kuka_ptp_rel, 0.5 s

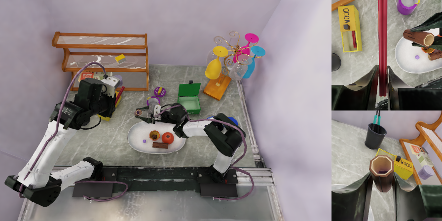R joints 46 102 43 65 -38 -21, 260 101 193, 11 99 9, 91 -13 39, 28. L joints -26 59 77 -61 -3 -1, 236 200 288, 66 -29 -69, -40 -92 0, 11. Camera -156 5 976, 48 -4 -87, 0 -100 5

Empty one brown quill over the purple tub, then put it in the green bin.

R: PTP_REL {A1 -0.06, A2 0.03, A3 -0.02, A4 -0.03, A5 -0.06, A6 0.04}
R: GRIP(0.0)
L: GRIP(0.0)
